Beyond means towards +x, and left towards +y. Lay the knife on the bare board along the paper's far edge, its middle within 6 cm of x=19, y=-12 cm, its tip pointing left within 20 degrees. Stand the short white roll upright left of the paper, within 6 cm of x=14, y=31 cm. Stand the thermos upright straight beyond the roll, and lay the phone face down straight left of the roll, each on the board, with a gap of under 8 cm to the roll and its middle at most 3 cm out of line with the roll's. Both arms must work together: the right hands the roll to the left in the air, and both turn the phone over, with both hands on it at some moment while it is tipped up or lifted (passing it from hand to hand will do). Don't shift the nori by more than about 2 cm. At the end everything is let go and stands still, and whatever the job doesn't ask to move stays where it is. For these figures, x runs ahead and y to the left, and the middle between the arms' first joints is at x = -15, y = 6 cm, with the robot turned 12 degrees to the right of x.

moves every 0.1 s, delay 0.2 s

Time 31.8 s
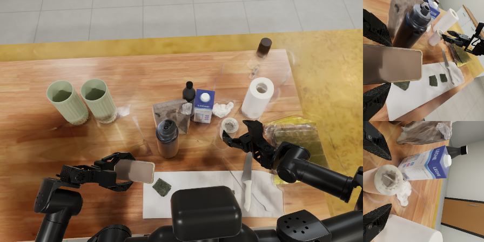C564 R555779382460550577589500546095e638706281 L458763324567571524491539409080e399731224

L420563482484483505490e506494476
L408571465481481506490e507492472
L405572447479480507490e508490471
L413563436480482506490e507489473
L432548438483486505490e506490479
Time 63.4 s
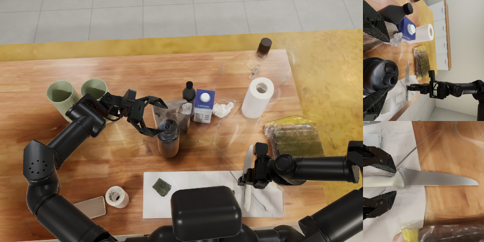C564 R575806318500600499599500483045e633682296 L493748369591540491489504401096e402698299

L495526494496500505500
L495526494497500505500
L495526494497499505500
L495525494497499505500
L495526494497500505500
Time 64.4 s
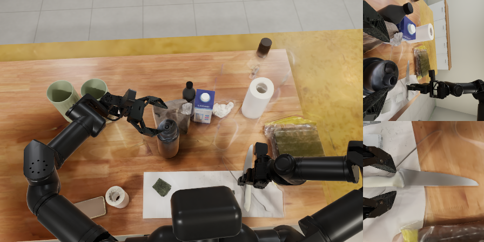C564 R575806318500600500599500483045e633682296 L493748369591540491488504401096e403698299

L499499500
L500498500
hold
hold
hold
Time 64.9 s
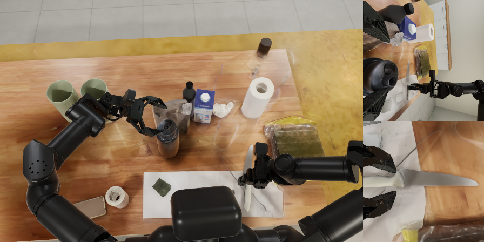C564 R575806318500600500599500483045e633682296 L492749369591540491488503401095e402698299

L500494498
L499490495
L498492492499500502500
L498496490
L498499490499500502500
L497502492
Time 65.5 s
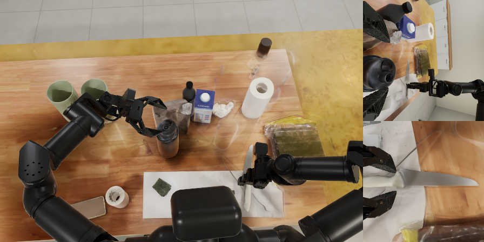C564 R575806318500600500599500483045e633682296 L492746367591541490488503401095e401696297

L498501494
L498501494499500502500
L498501494
L499500494
L498502495499500501500
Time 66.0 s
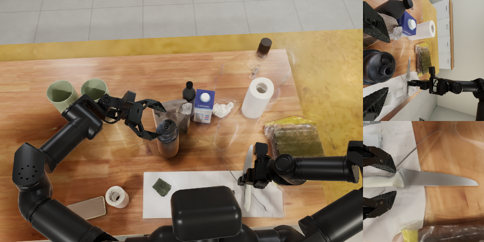C564 R575806318500600500599500483045e633682296 L492745363590543490488501401095e398694295

L499502496
L499501498
hold
L499502500
L499502499
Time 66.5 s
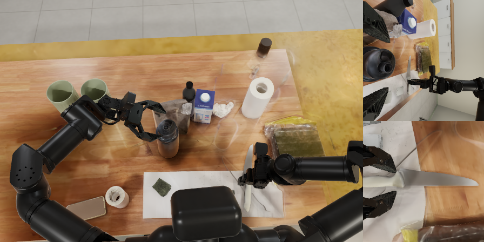C564 R575806318500600500599500483045e633682296 L491745362589544490488500401095e398694294

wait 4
L502508500
L504515500
L505517499
L504515499
L503511499
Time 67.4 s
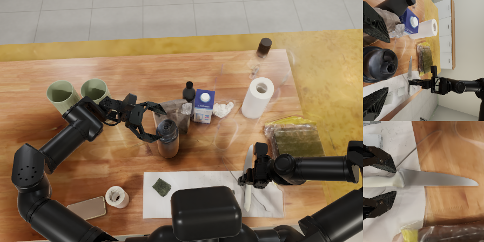C564 R575806318500600500599500483045e633682296 L492750362589544490488500401095e398695294

L502509499
L502507499
L502507500
L502506500
L502506500
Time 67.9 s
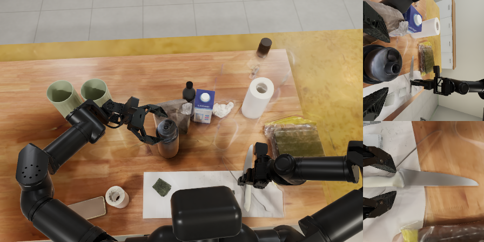C564 R575806318500600500599500483045e633682296 L493754362589544490488500401095e399697295

L502506499
L502505499
L502503500
hold
hold
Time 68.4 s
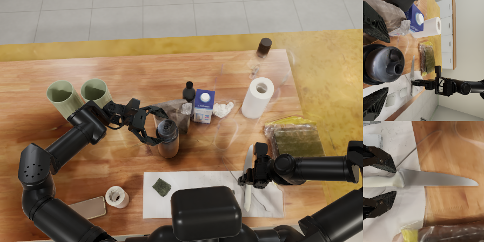C564 R575806318500600500599500483045e633682296 L493756362589544489488500401095e400698296

hold
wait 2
R500500500500500500460 L500500500500500500461
R500500500500500500460 L500500500500500500461
R500500500500500500465 L500500500500500500466
R500500500500500500474 L500500500500500500480
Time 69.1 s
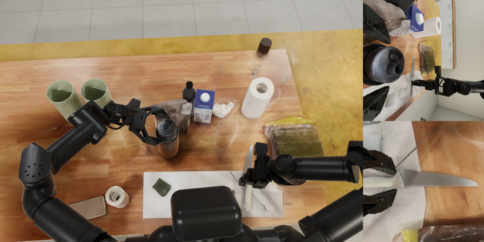C564 R574806318500600500599500483032e633682296 L494756362589544489488500401084e400698296

R500500500500500500474 L500500499500500500483
R500500500500500500474 L500500499500500500483
L500500499500500500483
R500494500 L500497500
R500488500 L500494500
R500484501 L500491500
R500484501 L500489500
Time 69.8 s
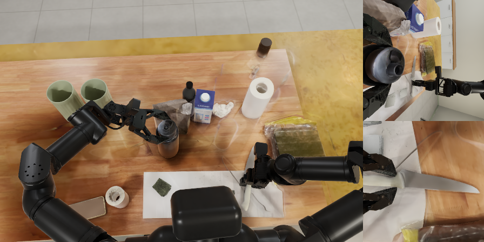C564 R574805318500600500599500484028e633681295 L494756362589544490489500401074e400698296

R500484501 L501486501
R500484501 L502483502
R500484501 L502481503
R500484501 L503480504
R500490501 L503482504
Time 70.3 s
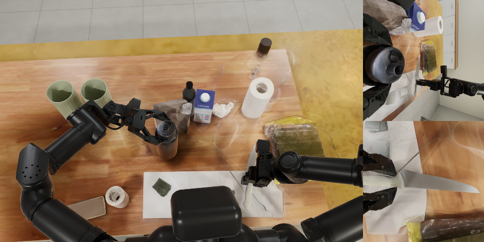C564 R575797318500600499599500484028e636679290 L493755360588546489488498401074e399697295

R500496502 L503484504
L503486504
L503486505
L503486505
L502489504
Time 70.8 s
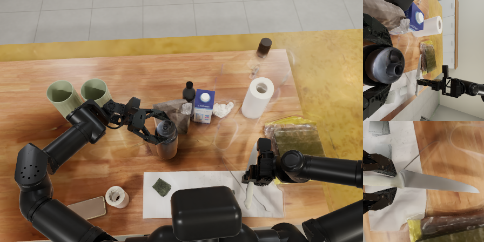C564 R574794318500600500599500484028e637679288 L493753360588546489488498401074e399696295

L501494502
L501497501
L501498501
hold
hold
hold
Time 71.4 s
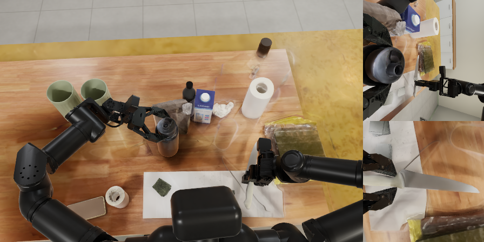C564 R574794318500600500599500483028e637679288 L493750361589545490489499401074e398695294

hold
L491500498e496499495
L467499494e487498484
L436500487e477498469
L411504477e470498455
L401505466499497500490e469498446
L403506456e473499443
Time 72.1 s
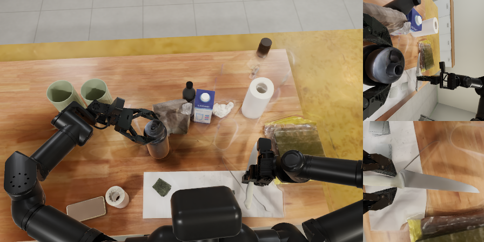C564 R574794318500600500599500483028e637679288 L472748355589544488487501401074e392695284

L414507451e480500446
L434507456499499502490e487501456
L460506470e493501472
L484504487e498501489
L497503496
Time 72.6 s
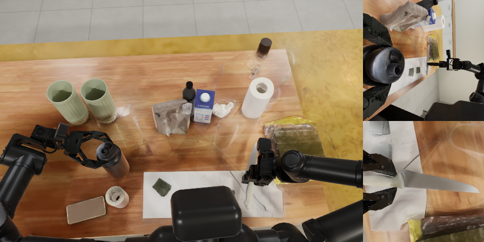C564 R574794318500600500599500483028e637679288 L436749333589544490488500401074e383694262

L500504498
L500504498
L500504498
L500504498
L500503498
L500502499
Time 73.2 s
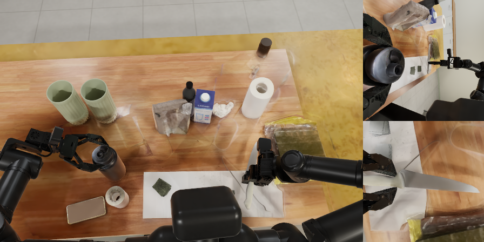C564 R574794318500600500599500483028e637679288 L435749333589544490488501401074e383695260

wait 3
R499499502501499500490e500500500
R496499508503495501490e499499502
R490499516506490503490e497497506
R485499523509486504490e494496510
R480498527510482504490e492495514
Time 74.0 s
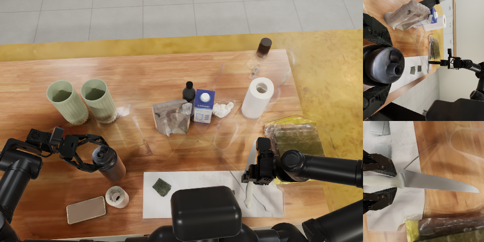C564 R573794321498600504599503490028e636678289 L435750332589544490489500401074e383695260

R475498528511477505490e490494517
R471498527511473506490e487494520
R469498521509470505490e485494521
R468498517508467504490e483495523
R468500512507465502490e481497525
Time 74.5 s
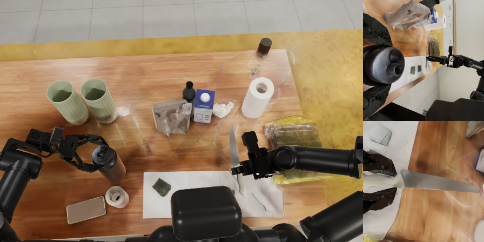C564 R561793333484597517595510528028e631676296 L435750332589544490489500401074e383695260

R472502507505465500490e479498525
R475504503502465499490e478499525
R481506502501465497490e477500525
R487507503501467495490e476502524
R492507503500469493490e475503523
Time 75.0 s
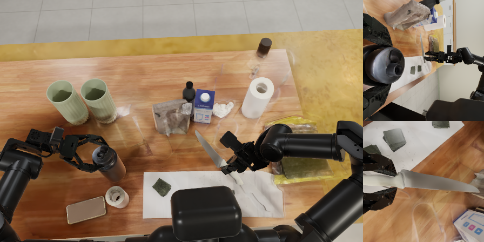C564 R548794337472595511560508580028e622674307 L435750332589544490489500401074e383695260

R495506506499472491490e475504522
R497504510500475490490e475505520
R497502513500479490490e476506518
R498501513500483491490e478506515
R497499514500486492490e480506513
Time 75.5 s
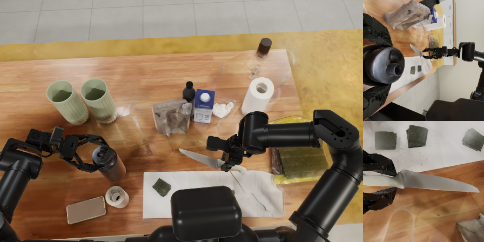C564 R547796341487599500511502599027e609676317 L435750332589544490489500401074e383695260

R497498513500488493490e483505511
R495497512501491494490e485505509
R496498508501494496490e489504506
R496499504500497498490e493503504
R498500501e497502502
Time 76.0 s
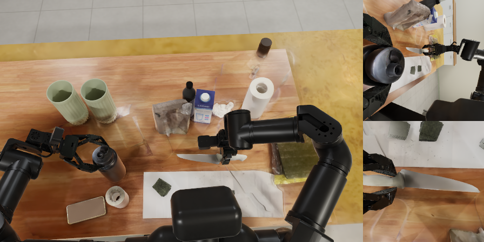C564 R546795348499600500493500600027e601678322 L435750332589544490489500401074e383695260

hold
hold
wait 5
R500505500500499500490 L500503500
R501509500500498500490 L500505500
R502511499 L500506500
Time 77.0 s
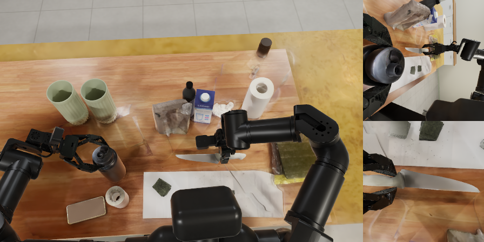C564 R545796349500600500491500600027e600679322 L435750332589544490489500401074e383695260

R502510498500499500490 L500505500
R501509499500498500490 L500504500
R501508499 L499504500
R501507499 L499503501
R501506499 L500503501
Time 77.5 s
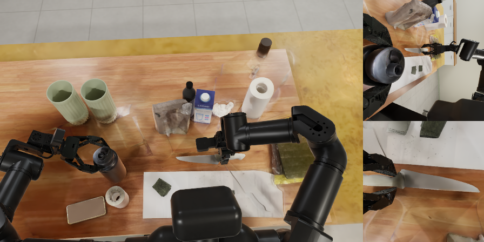C564 R546800348500600500488500599027e600681323 L435753332589544490489499401074e383695260

R501506500500499500490 L501502501
R501506500 L500502500
R501505499 L500502500
R501505499500499500490 L500502501
R501505500 L500502501
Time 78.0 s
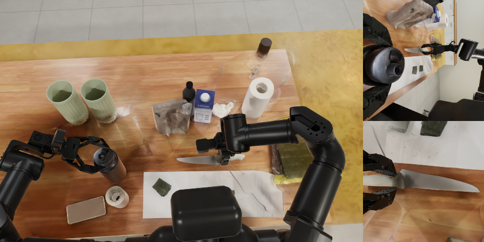C564 R546803348500600500487500599027e599682323 L435754332589544490489499401074e383695261

R501505500
R500505500500499500490 L500501501
R500505500 L500501501
R501505499 L501501501
R501505500500499500490 L501501501
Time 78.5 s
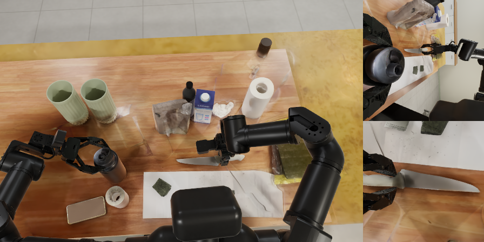C564 R546804348500600500486500599027e599683323 L435755332589545489489499401074e383696262

R501505500 L500502501
R501504499 L500502500
R501502499
hold
hold
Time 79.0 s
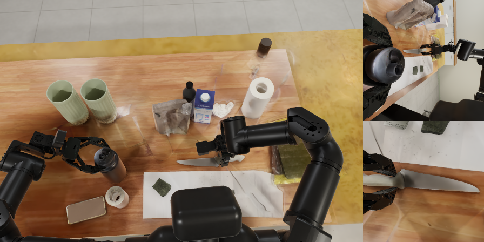C564 R547806348500600500485500599027e599684323 L435756332589544490489500401074e383696262

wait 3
R500501500500500500540 L500501500500500500522
R500500501500500500540 L500501500500500500521
R500500501500499500540 L499501500500500500518
R500500499500499500540 L499502499499500500509
R500500499500500500533 L499501499
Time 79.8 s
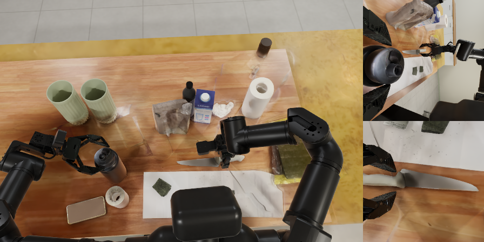C564 R547806349500600500484500599062e599684323 L435756333589544490489501401092e383696262

R500500499500500500523 L500501498
R500500500500500500512
hold
hold
hold
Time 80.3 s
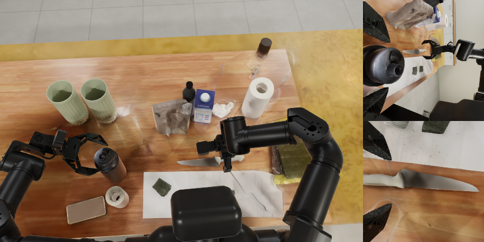C564 R547807348500600500484500599095e599684323 L435756333589544490489500401095e383696261

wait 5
L495493501e499498497
L486475501499498500500e497494489
L477453502499495498500e495491479
L475440499500495496500e495493473
L480443495501496495500e497497476
L489459496502498495500e498500483
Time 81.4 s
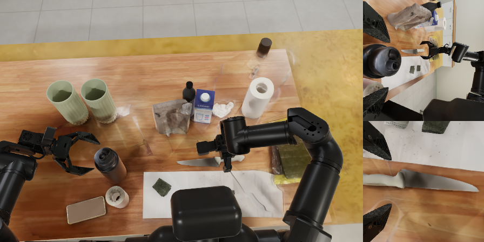C564 R547807348500600500484500599095e599684323 L429745331590542491492496400095e382694257

L496481498501499497500e499501493
L499494500
L500497501
L500498501
hold
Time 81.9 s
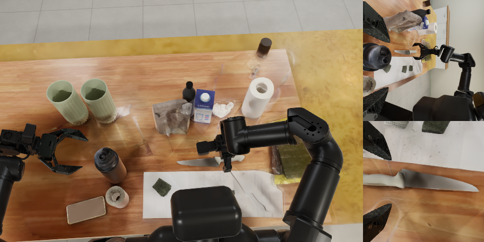C564 R547807348500600500484500599095e600685323 L425732329593537494495496400095e382693251

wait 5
R501497498e506503497
R505490496499501503500e524510488
R515479497500504505500e545518474
R532469504504509505500e558521461
R545462509507513504500e559519452
R551464510508514501500e549513453
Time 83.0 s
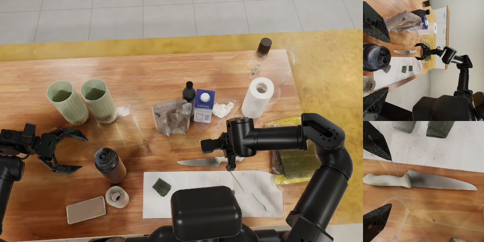C564 R553798350496600503488496599095e611689316 L425732329593537494495497400095e382693251

R539475506506510500500e531507466
R517490500502504501500e514503484
R505499498
hold
hold
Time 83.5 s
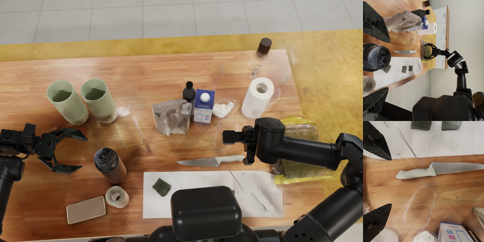C564 R568787353495599512502488599095e627693302 L425732329593537494495497400095e382693251

hold
hold
hold
hold
hold
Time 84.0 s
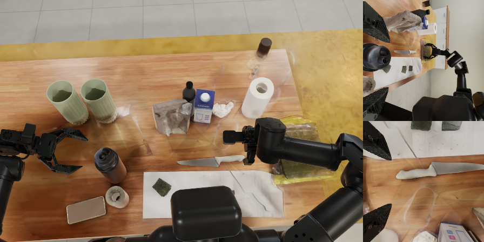C564 R568787353495599512502488599095e628693302 L425732329593537494495497400095e382693251

hold
hold
hold
hold
hold
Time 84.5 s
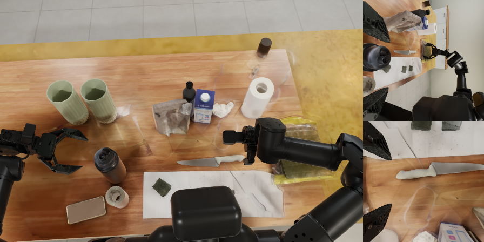C564 R568787353495599512502488599095e628693302 L425732329593537494495497400095e382693251

hold
hold
hold
hold
hold
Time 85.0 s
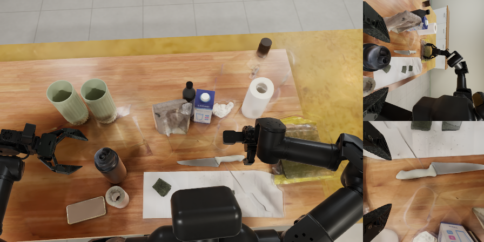C564 R568787353495599512502488599095e628693302 L425732329593537494495497400095e382693251

done
